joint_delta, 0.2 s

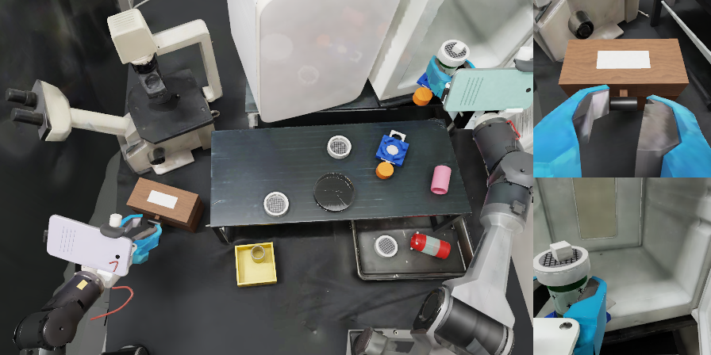R joints -31 94 -84 77 32 54, 546 -446 329, 98 -5 -20, -5 -100 2, 44. L joints 5 47 -44 -21 47 170, 293 229 124, 73 -27 -63, -35 -94 -1, 34. Camera 57 -44 910, 40 -2 -92, -5 -100 0

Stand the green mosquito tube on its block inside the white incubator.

R521579402462493566456 L500500500500500500501
